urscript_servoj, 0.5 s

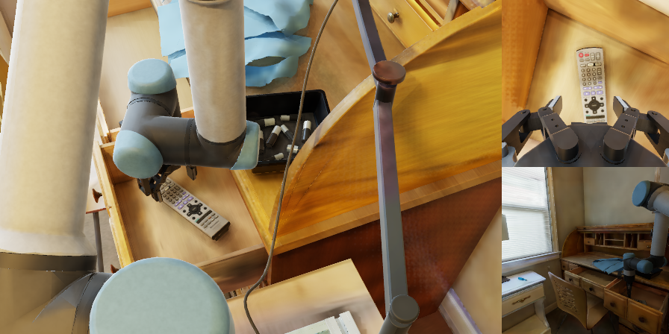R joints -207 -31 118 -175 -92 -47, 479 -101 -90, -5 -1 -100, 34 -94 0, 75. Camera -212 1 854, 57 -22 -79, -36 -93 0
servoj([-3.6083, -0.5430, 2.0675, -3.0582, -1.6056, -0.8177])
rq_move(29)

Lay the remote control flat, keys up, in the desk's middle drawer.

servoj([-3.6374, -0.4860, 2.0490, -3.1000, -1.6160, -0.9608])
